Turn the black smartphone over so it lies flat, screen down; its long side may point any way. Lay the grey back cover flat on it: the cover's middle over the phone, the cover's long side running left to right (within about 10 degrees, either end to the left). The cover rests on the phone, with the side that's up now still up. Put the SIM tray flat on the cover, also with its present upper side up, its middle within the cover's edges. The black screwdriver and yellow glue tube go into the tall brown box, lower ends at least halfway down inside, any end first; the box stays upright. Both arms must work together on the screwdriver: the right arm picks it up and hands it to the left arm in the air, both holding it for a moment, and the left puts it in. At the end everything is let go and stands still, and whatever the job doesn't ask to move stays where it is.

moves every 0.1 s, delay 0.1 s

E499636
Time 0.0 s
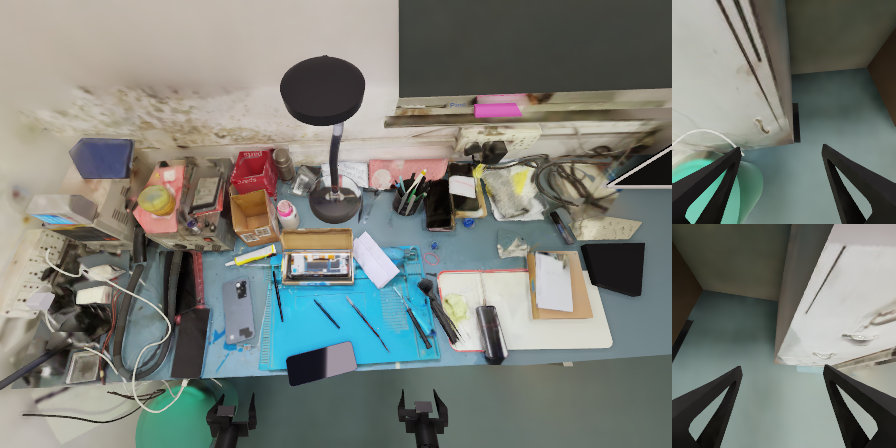C566 R559742218507562578599484504089e556710067 L419744212492563577599512501089e430710062 E500542

L498501499 E500637
L498501499 E499597
L498500499 E499526
hold
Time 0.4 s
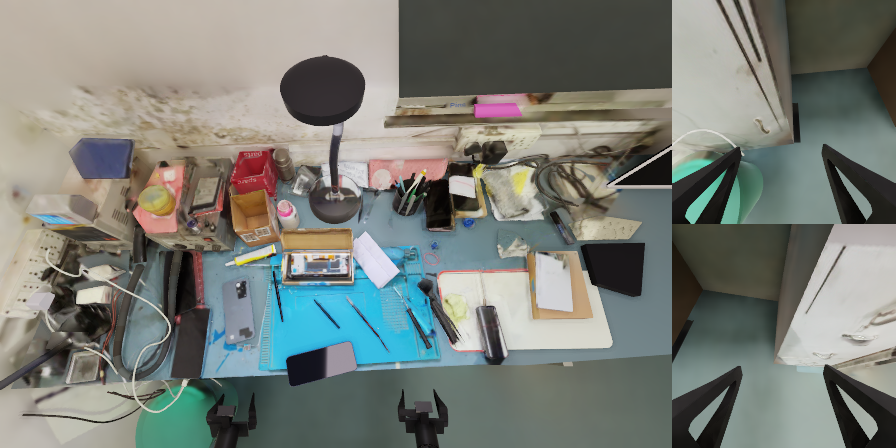C566 R559742218507562578599484504089e555710067 L419744212492563577599512501089e430710062 E500563

hold
R489497494498501503500 L508494493497499497500
R479494487495501506500 L516488485495497495500
R469490483494502508500 L523480481494497493500
R466492481494502509500 L526480479493497492500
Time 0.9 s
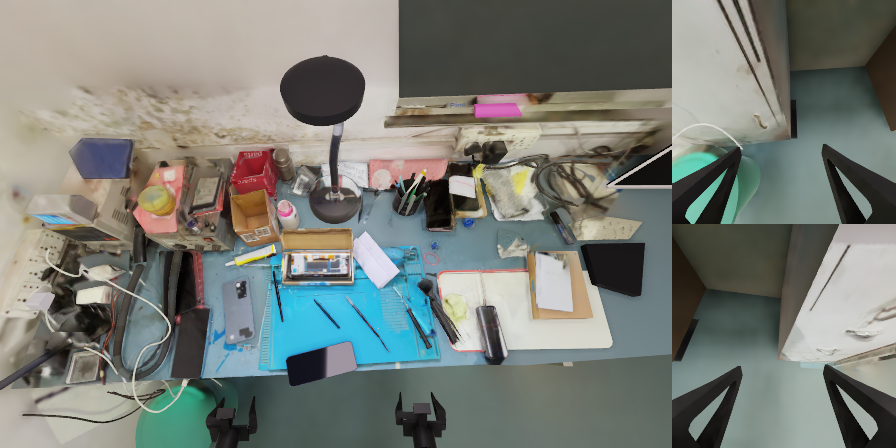C566 R554740215505566575599489503089e552710066 L424740208493568573600507503089e433710061 E500563

R467492481494500508500 L521482481493499494500
R468490482493498507500 L515483483493501496500
R482493489496499503500 L507489491496501498500e406489507
R488490491496498501500e592493506 L499490490494503501500e387484513
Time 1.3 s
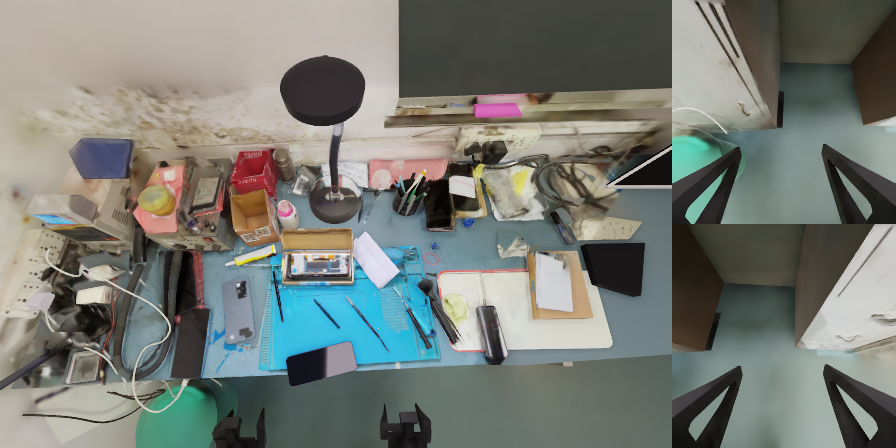C566 R542737208498572569600498504089e548710063 L433735203499573569600499503089e431710060 E500563

R485488489495496501500e622490515 L497489487492504502500e382481520
R485488485492492499500e642482524 L498485486491505502500e385475525
R488485482489490498500e648470534 L500482485490507502500e389468529
R485482479488488497500e644462541 L499482483490508502500e395463530
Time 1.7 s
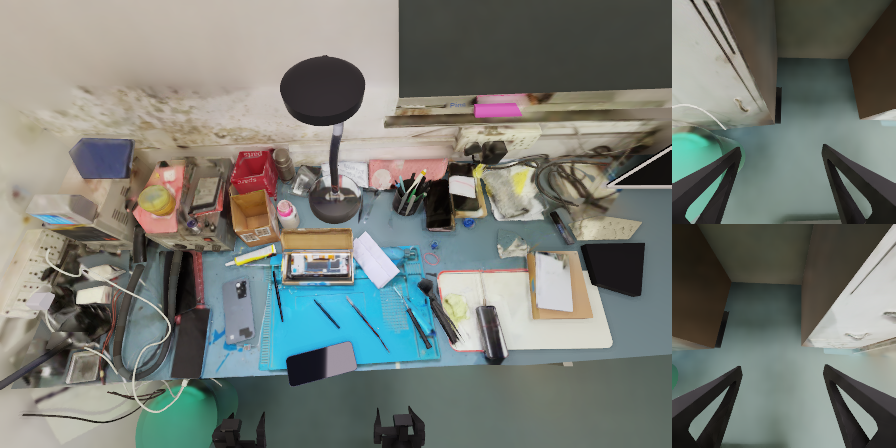C566 R538735208495573568600501506089e561709065 L433732201501575566600498501089e411706062 E500563

R483484474486487496500e639455546 L496483482489509503500e401460531
R483486470484485495500e632450550 L495483482489509504500e408457532
R485486468483485494500e625445554 L495482482489509504500e416456533
R487486467482484494500e617441557 L494481484490509504500e424455533
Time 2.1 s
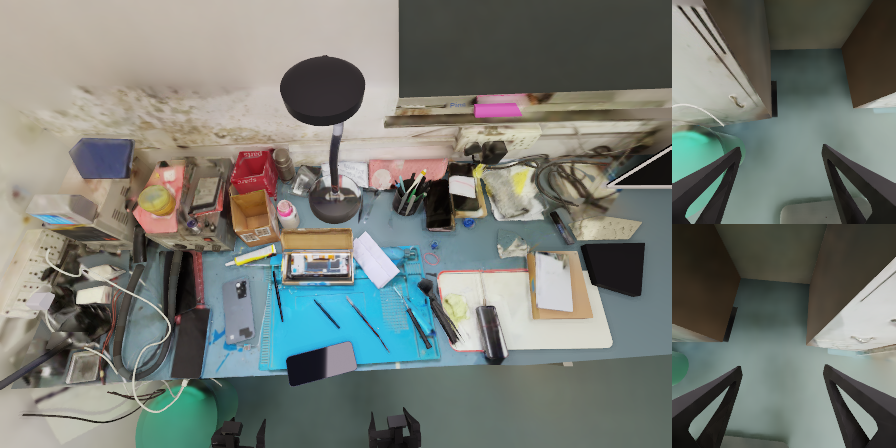C566 R532730206489576564599502514089e580704073 L435729198505580560600498494089e391699067 E500563

R488485467482484493500e607438559 L494481486491509504500e432456532
R491485467483484493500e597437560 L494479487492508504500e441457531
R493484469483485493500e586436560 L494477489493506503500e450460530
R493481471484486493500e574438560 L495474493495504503500e463467525
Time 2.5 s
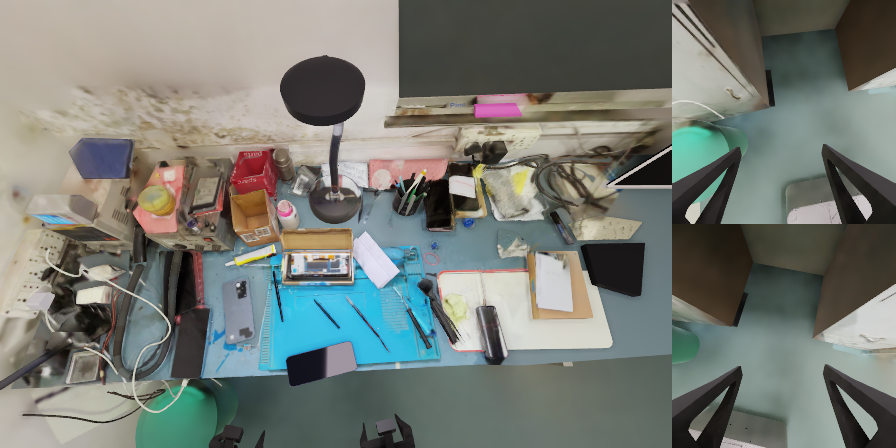C566 R526727200483582554597502526089e598695085 L436724192509586550599498485089e374688075 E500563

R493477475485488493500e561441559 L496472498497501502500e477477521
R492471480487492493500e557430568 L499473501499498501500
R489467484489496494500e568379604 L504477499499497500500
R487464486490502495500e563341628 L507478496499496500500e438397565
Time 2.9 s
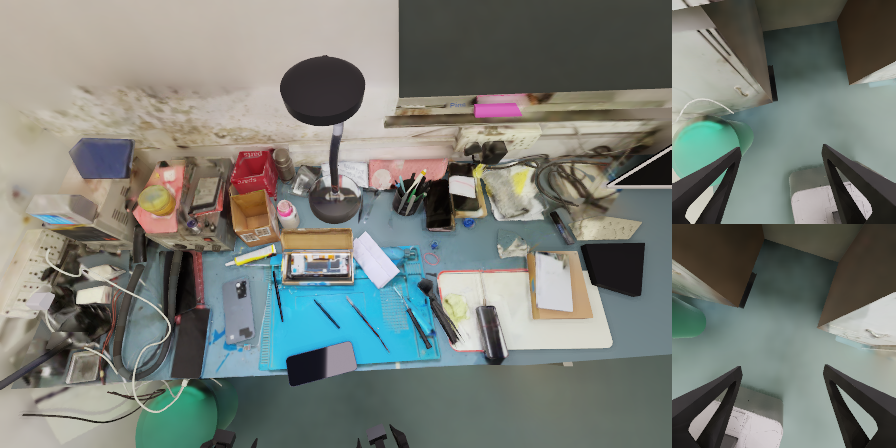C566 R522722195482588545594502534089e610683099 L436715192507588548599499487089e365679083 E500563

R487460486489508495500e552314642 L503474497499494501500e431363584
R491458485488514495500e540293650 L490459506503489502500e435343593
R497455485487519494500e530279652 L488454505502486502500e441328598
R504451485486523495500e526278642 L484454499500484502500e448319593
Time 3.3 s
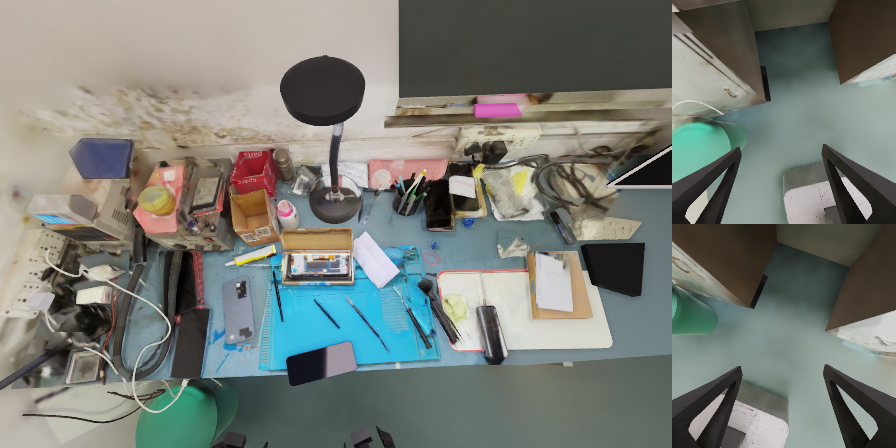C566 R510717194476587543592506539089e613673111 L443712192511587548598497483089e360669092 E500563

R517455486487526490500e523281631 L477459497500483503500e453326581
R523451487485529493500e519280621 L469454496500480503500e457320575
R532457488486530491500e516287611 L462458497500479504500e461329565
R541466491487531489500e513299601 L456466499500479504500e465343554
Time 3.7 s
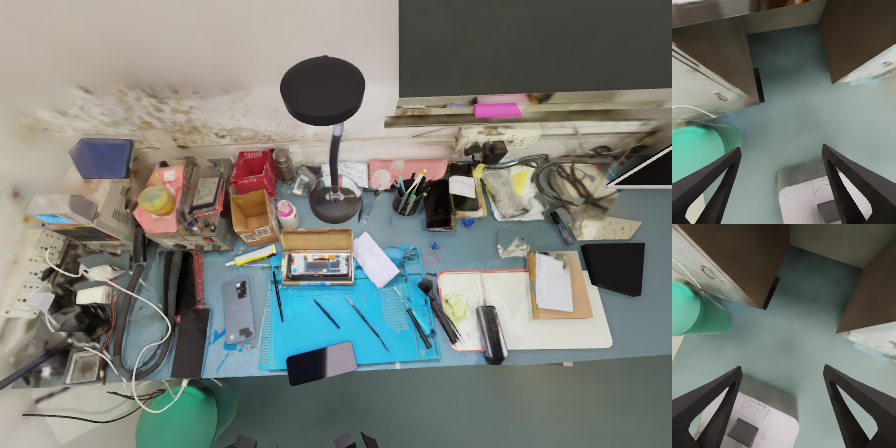C566 R501709192472587541591511540089e613661122 L450706191513587547598495481089e357657100 E500563

R548479492488532485500e509314590 L452478499500479505500e469358545
R550480494487533488500e507323582 L450477497499478505500e472368538
R555490496489532487500e504339572 L450486497499479505500e477384529
R557497499491532484500e500356564 L450493499500480505500e482400522
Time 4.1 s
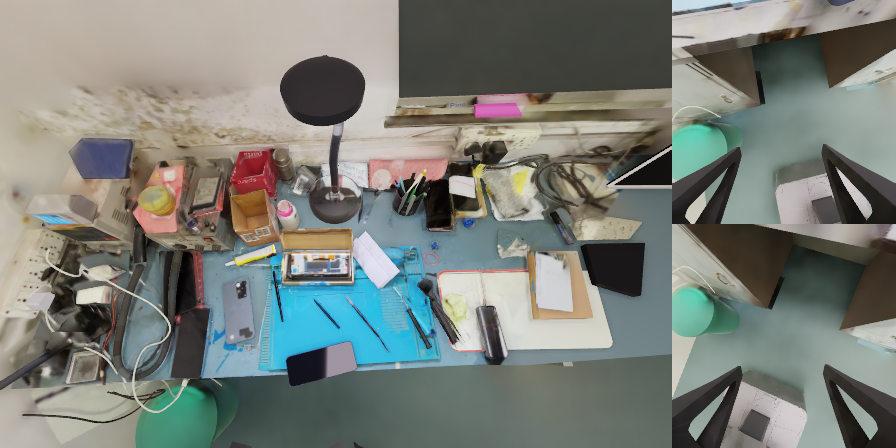C566 R498699190473589537592513536089e613640132 L450696191511588547599496485089e354637107 E500563

R555493502491532487500e498365557 L453485502501480504500e485407519
R555500505493530487500e495382549 L457491503501482504500e489423513
R552505507495527487500e492400541 L463496504501485504500e494439508
R547508508497524486500e489418533 L470499506501489503500e499455503
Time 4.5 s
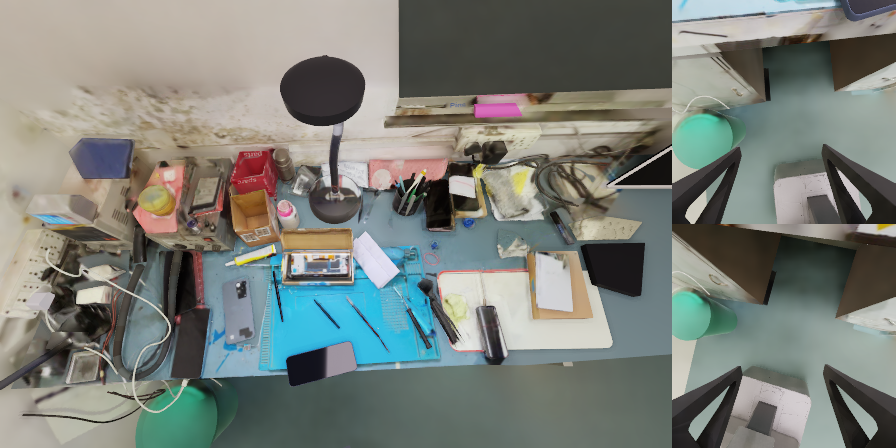C566 R502695188481592535597511524089e613619140 L443693189503588548600498498089e351619111 E500563

R538491510497520491500e491424526 L484476506501495502500
R526488510499514493500e490441519 L498472504
R513484511502508494500e489459511 L502481500
R499469508501504499500 L500473500
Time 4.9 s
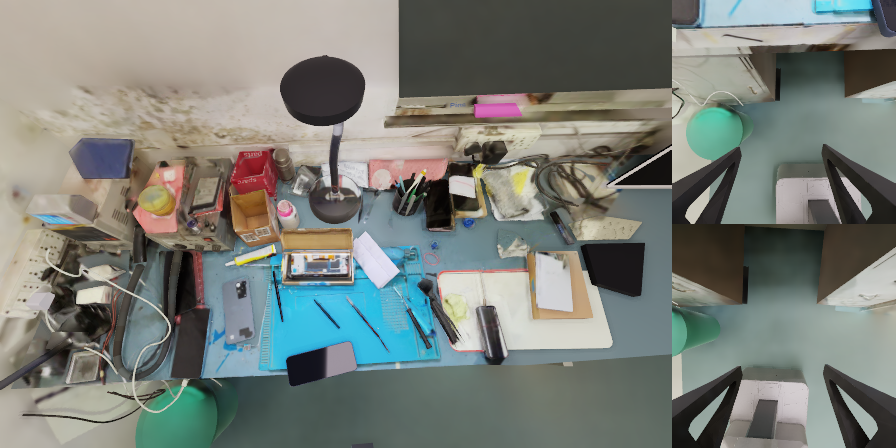C566 R512695191496594535600502506089e611601146 L438688192498587549600500503089e351607112 E500563

R496474500 L500478498e503476494
R497484499501502497500e490476501 L502487498e506479494
R500473503502501498500e493467501 L500474501e505472494
R500477497500501497500e492468500 L499478498e505471494
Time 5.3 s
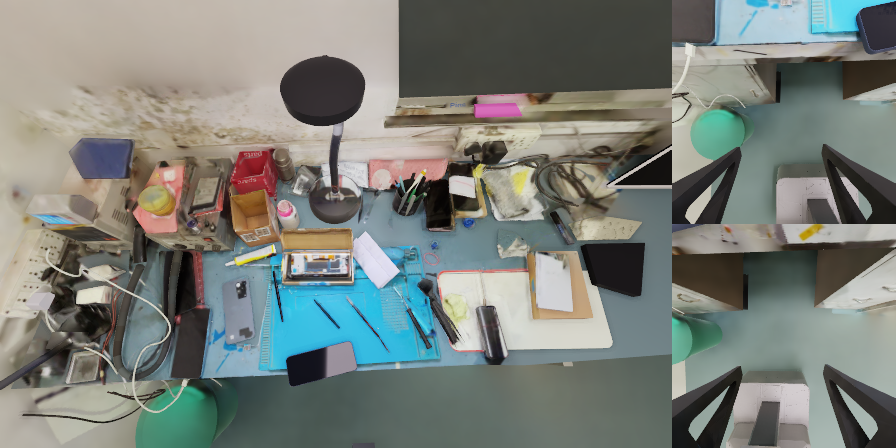C566 R512688191496593535600503504089e609593147 L437683191498588548600501503089e351600111 E500563

R498463498500500499500e495459501 L502464499e503465494
R499472501500501497500e492465501 L501473500e505468495
R500463501500501499500e495459501 L501464500e503464495
R499472500500501497500e493465500 L501475498e505468495
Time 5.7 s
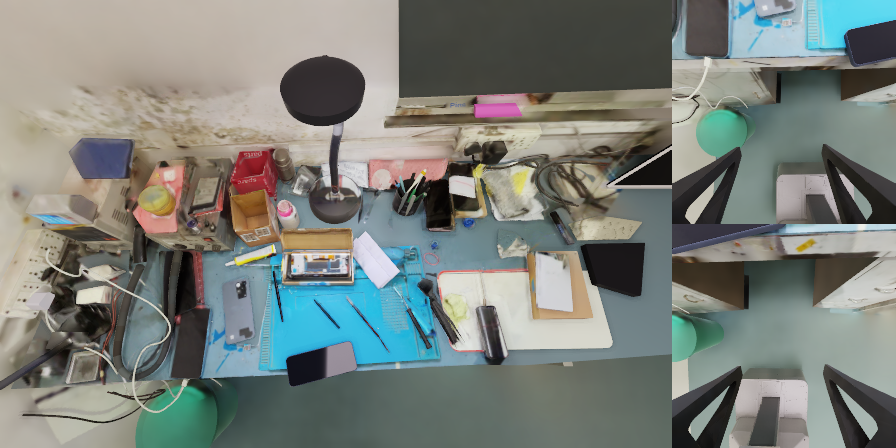C566 R512679191496594535600503504089e609584147 L437672192498587549600500503089e351591111 E500563

R499463500500501497500e496459500 L500465499e503464495
R499453501500500500500e499453500 L500455499e501460494
R500463500501501497500e496459500 L500465500e503464495
R500459503501500499500e497457500 L501461501e502462495
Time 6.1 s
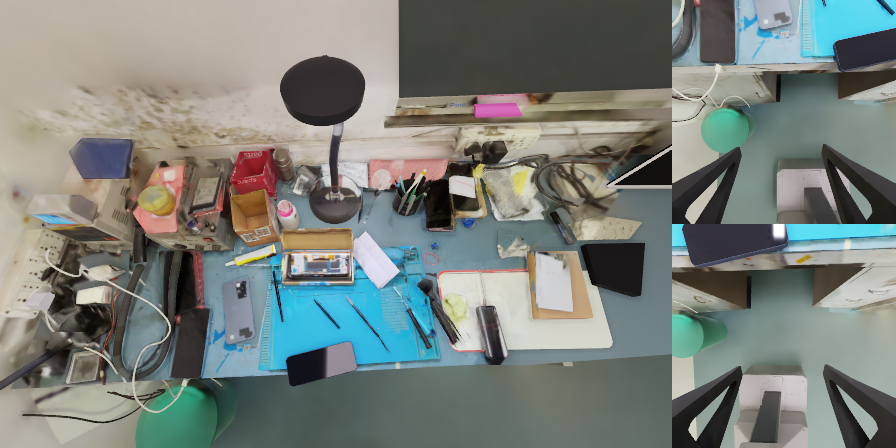C566 R510666190495594535600504505089e609573147 L439661190499588548600499503089e351581111 E500563

R501473501501502496500e493465500 L499473501e504466496
R501464499500501499500e497460500 L500464500e502463496
R500472498500501496500e493465500 L500472500e504467495
R501464500500500499500e496459500 L499464501e502463495
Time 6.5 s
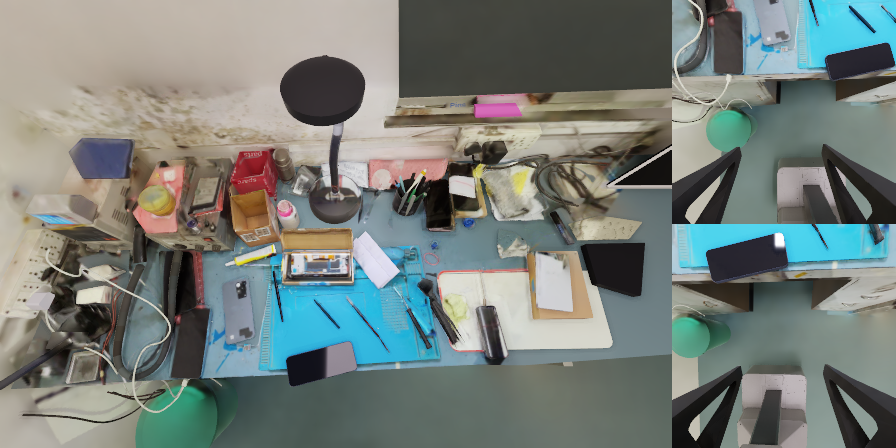C566 R510656191495594535600504504089e609563147 L438651191499588548600500503089e351571111 E500563

R500473499500501496500e493465500 L500474499e505467496
R500464500500500499500e496460500 L500465500e503463496
R499473499500501496500e493465500 L501474499e505467496
R501464500501501499500e496460500 L500465500e503463495
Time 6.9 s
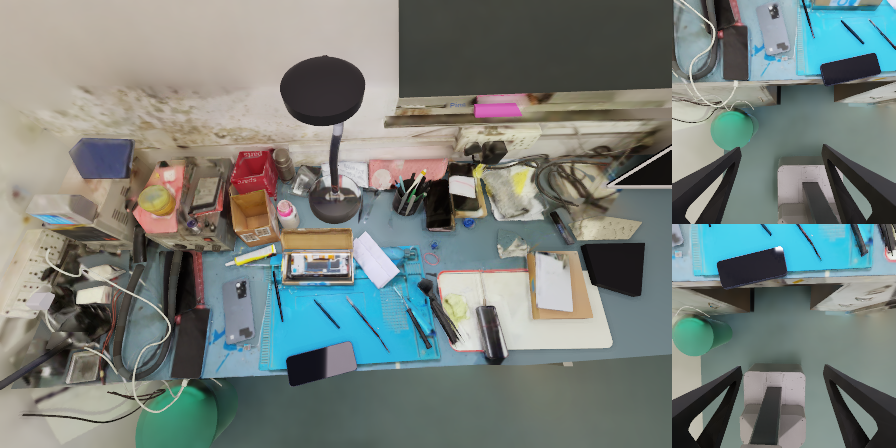C566 R511647191495594535600504504089e609553147 L438641191499588548600500503089e351561111 E500563

R500473499500502497500e493465500 L501473499e505467495
R500470499500501496500e494463500 L499471500e504465495
R500466500500500499500e495461501 L500467499e503464496
R499474499501501497500e492466500 L500475500e505467496
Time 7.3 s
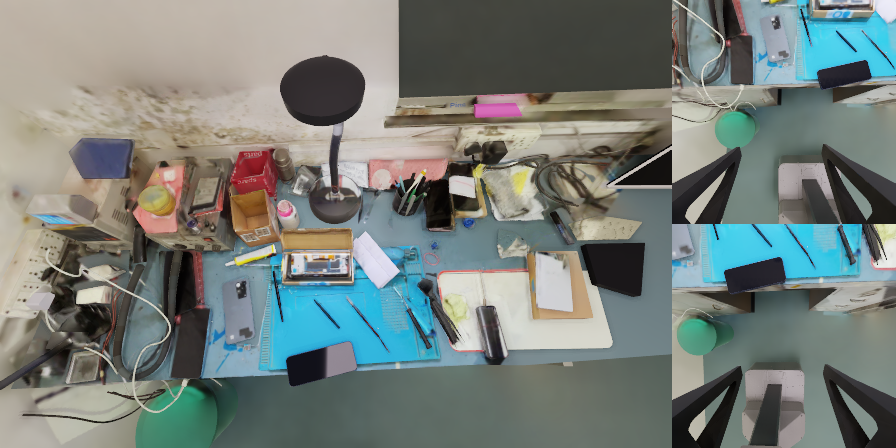C566 R511637191496594535600503504089e609544147 L438632191498588548600500503089e352552110 E500563

R499485499501501497500e492477500 L500486500e505478496
R500493498500501497500e493486500 L500494499e505487495
R498497496 L502500494
R498495497 L502500494
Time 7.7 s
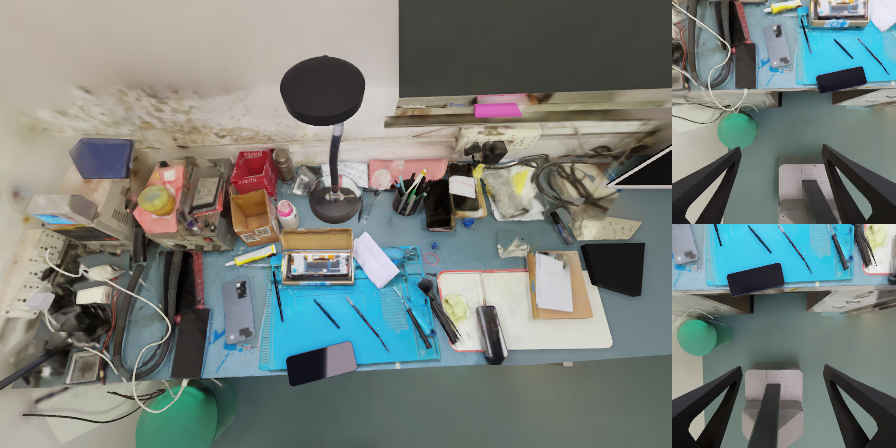C566 R511634191498594535600501503089e608538147 L437629191498588548600500503089e352546110 E500563

R499496500 L502498498
R501500500 L501497503
hold
hold
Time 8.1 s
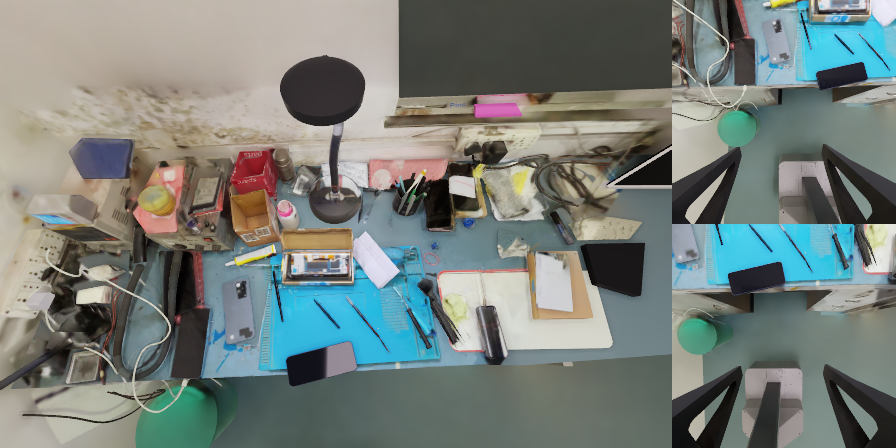C566 R511633191497594535600501503089e607537147 L437629191498588548600500503089e353545109 E500563

hold
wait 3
B505500500
B510500500
B515499500
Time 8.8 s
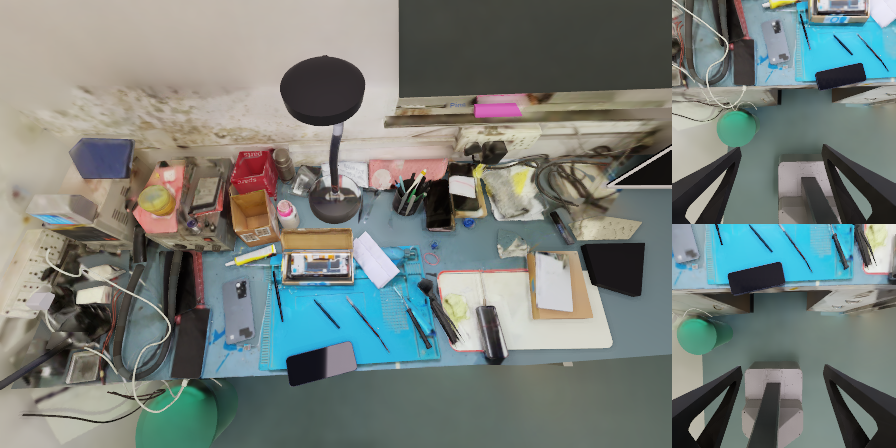C566 R511634191498594535600501503089e607537148 L438629191498588548600500503089e353546110 E500563

B518499500
B520499500
B520499500
B520499500
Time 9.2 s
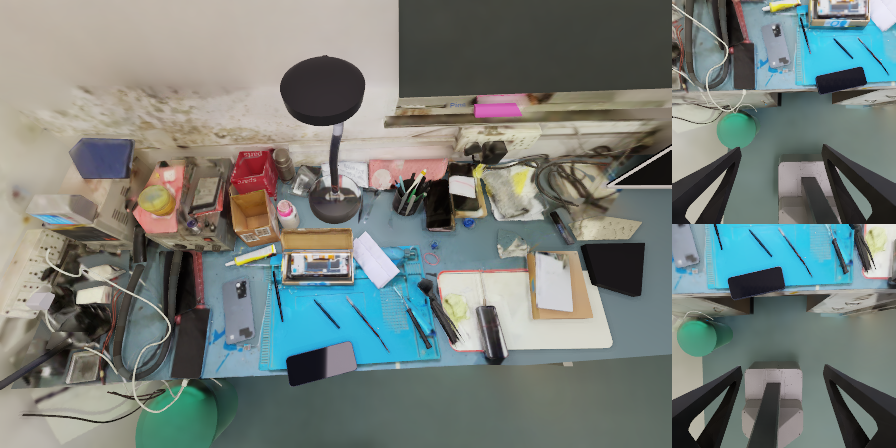C566 R511634195498594535600501503089e607537152 L437629196498588548600500503089e353546114 E500563

B520499500
B520498500
B520498500
B520498500
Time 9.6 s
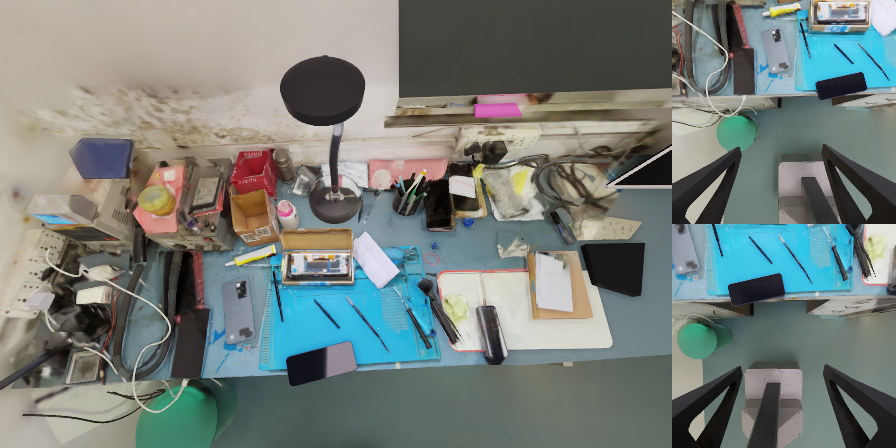C566 R511634200498594535600501503089e607537157 L437629200498588548600500503089e353546119 E500563

B520498500
B520498500
B520498500
B520498500
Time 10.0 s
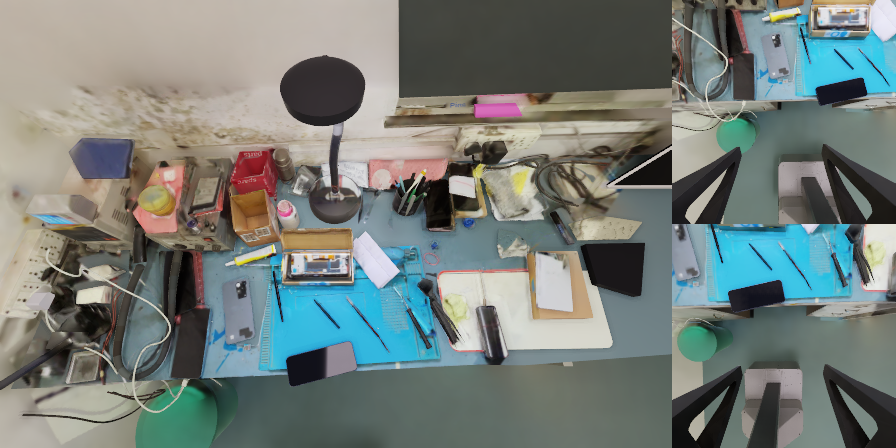C566 R511634205498594535600501503089e607537162 L437629205498588548600500503089e353546124 E500563

B520498500
B520498500
B520498500
B520498500
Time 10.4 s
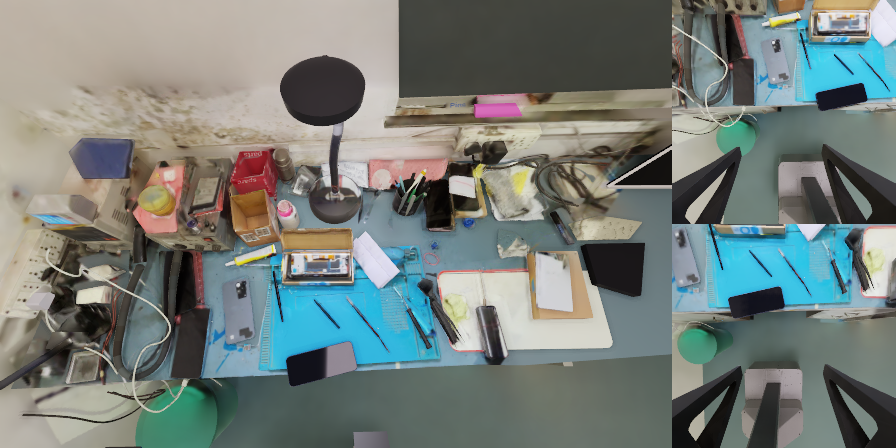C566 R510634210498594535600501503089e607537167 L437629210498588548600500503089e352546129 E500563

B520498500
B520498500
B520497500
B520497500
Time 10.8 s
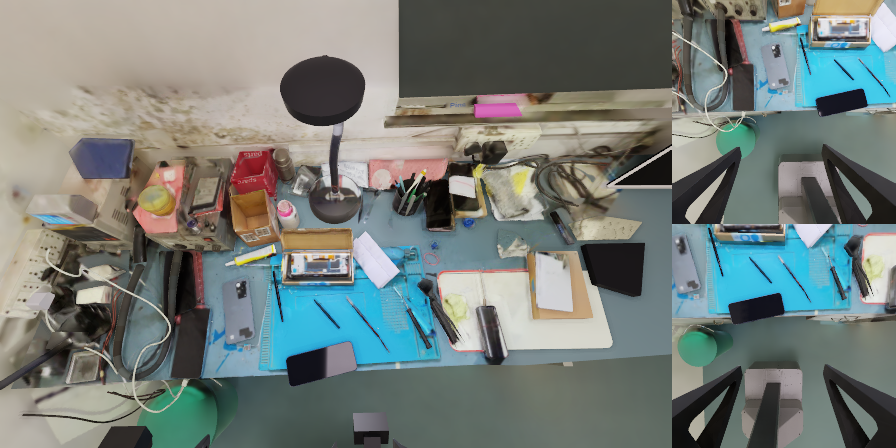C566 R510634215498594535600501503089e607537171 L437629215498588548600500503089e352546134 E500563

B521497500
B521498500
B521498500
B520498500
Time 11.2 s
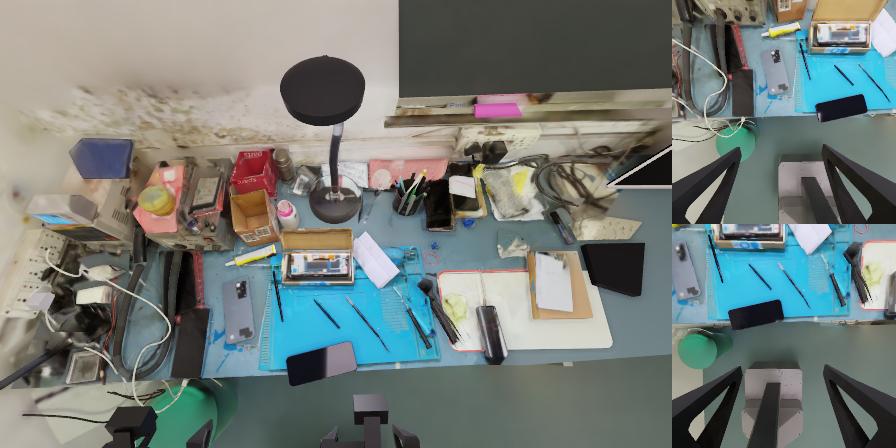C566 R511634220498594535600501503089e607537176 L437629220498588548600500503089e353546139 E500563

B520498500
B520498500
B520498500
B520498500
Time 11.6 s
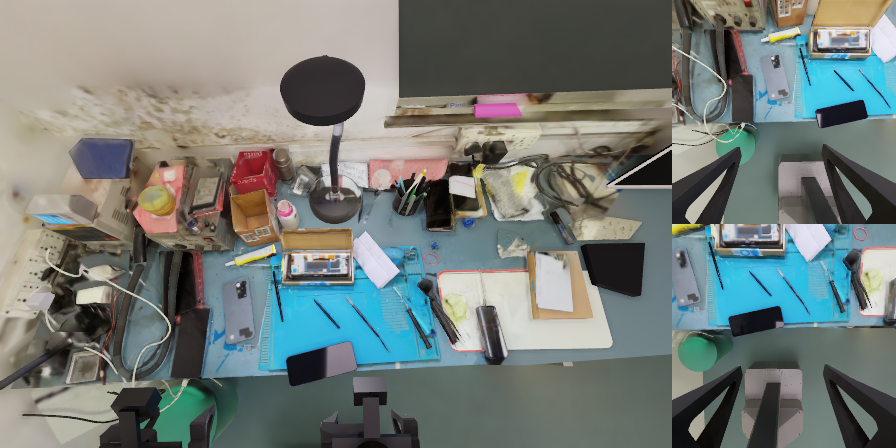C566 R510634225498594535600501503089e607537181 L437629225498588548600500503089e352546144 E500563

B520498500
B520498500
B520498500
B520498500
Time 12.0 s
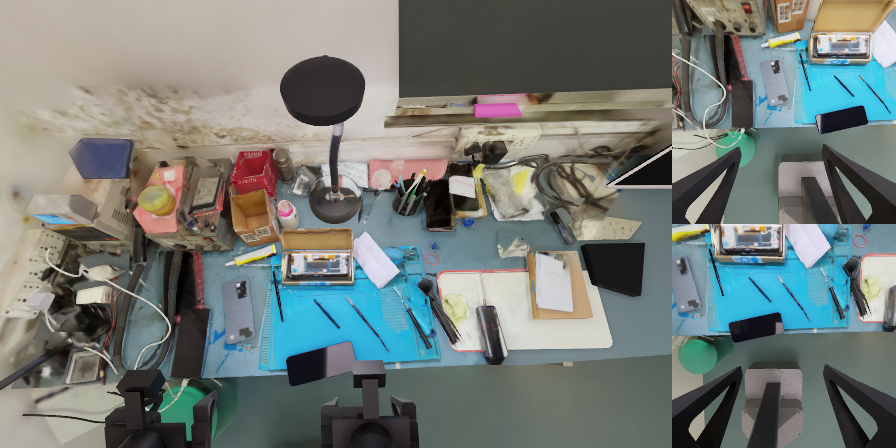C566 R510634230498594535600501503089e607537186 L437629230498588548600500503089e352546149 E500563

B520497499
B520497500
B520497500
B520498500
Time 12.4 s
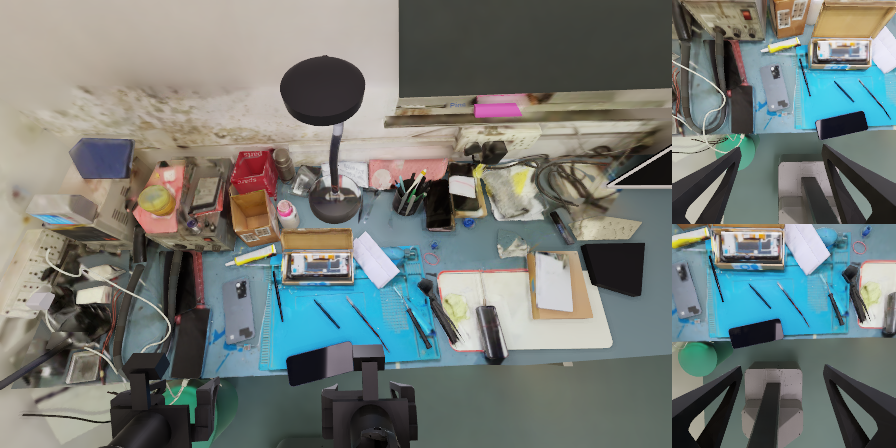C566 R511634235498594535600501503089e607537191 L437629235498588548600500503089e352546154 E500563

B520498500
B520498500
B520498500
B520498500
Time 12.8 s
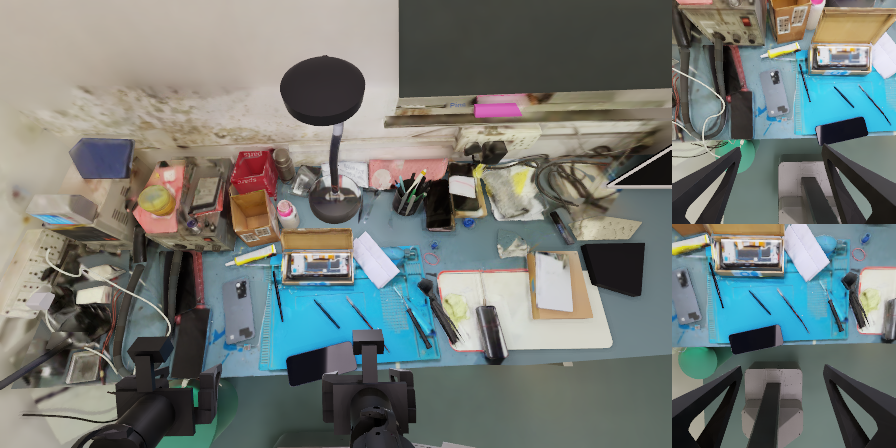C566 R510634240498594535600501503089e607537196 L437629240498588548600500503089e352546159 E500563

B520498500
B520498500
B520498500
B521498500
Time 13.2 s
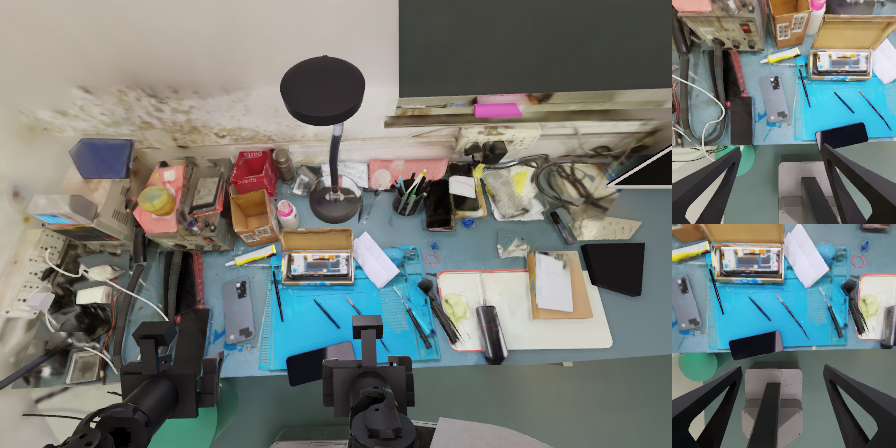C566 R510634245498594535600501503089e607537201 L437629245498588548600500503089e352546164 E500563

B521498500
B521498500
B520497500
B520497500
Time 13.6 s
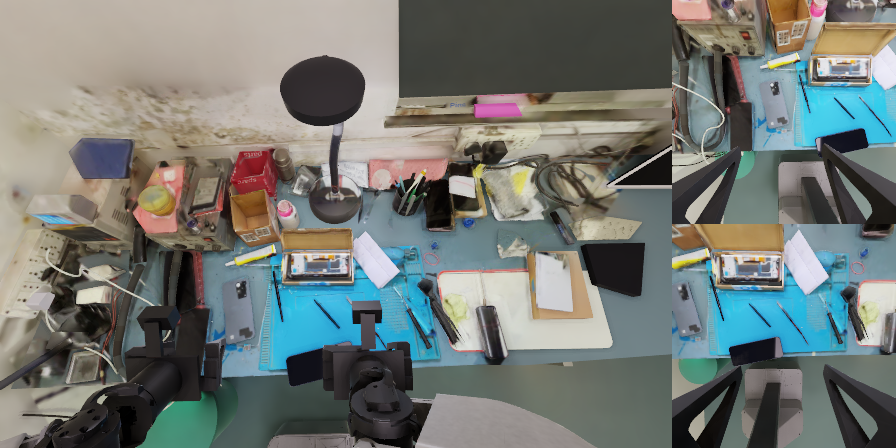C566 R510634250498594535600501503089e607537206 L437629250498588548600500503089e352546169 E500563

B520497500
B520498500
B520498500
B520498500
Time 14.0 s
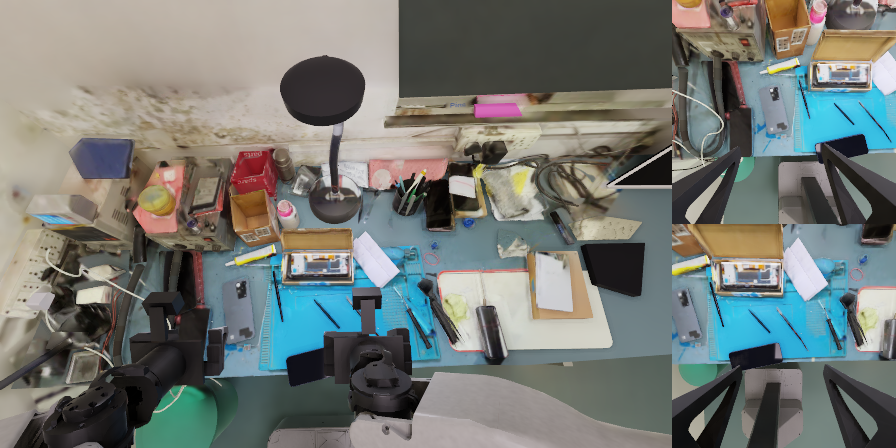C566 R510634255498594535600501503089e607537211 L437629255498588548600500503089e353546174 E500563

B520498500
B520498500
B520498500
B520498500
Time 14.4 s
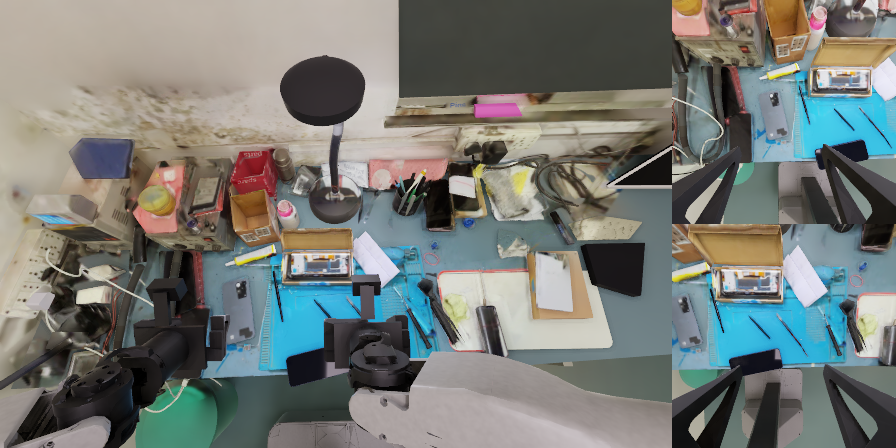C566 R510634260498594535600501503089e607537216 L437629260498588548600500503089e352546179 E500563

B520498500
B520498500
B520498500
B520498500
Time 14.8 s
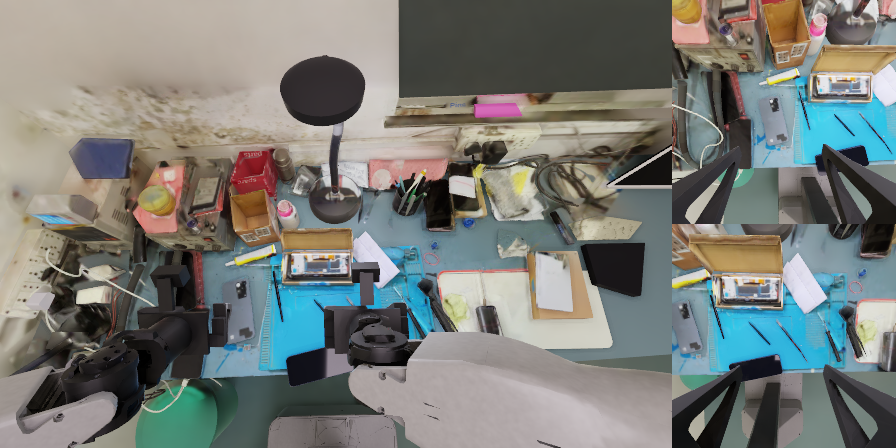C566 R510634265498594535600501503089e607537221 L437629265498588548600500503089e352546184 E500563

B520497500
B520497500
B516498500
B511498500
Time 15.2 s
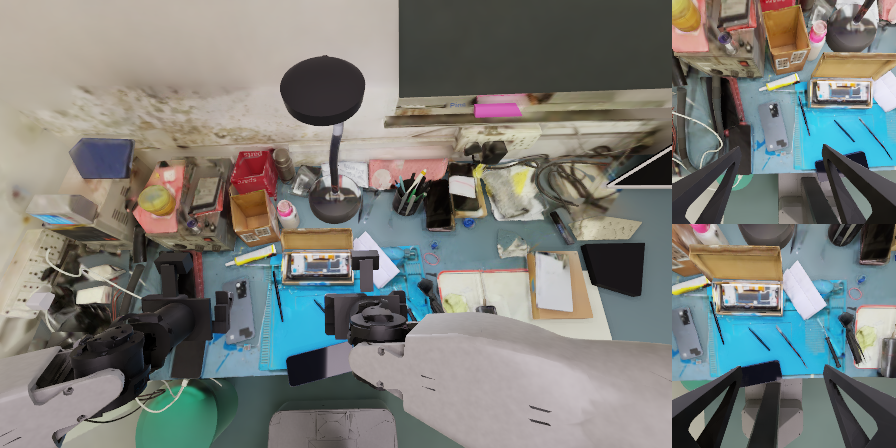C566 R510634270498594535600501503089e607537225 L437629270498588548600500503089e352546188 E500563

B506498500
hold
hold
hold
